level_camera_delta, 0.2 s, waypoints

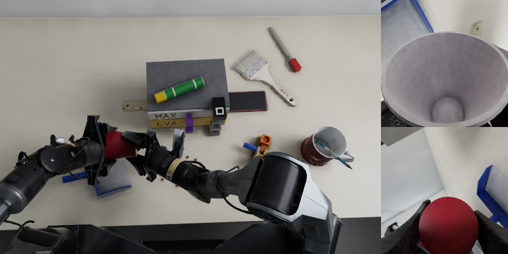R -143 732 232, -84 21 49, -5 88 -47, 65. L -189 728 233, 35 82 45, 4 -50 87, 79. Camera 848, 2 93 36, 100 -2 0

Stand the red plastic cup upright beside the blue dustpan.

R500500500500500500498 L500500500500500500499
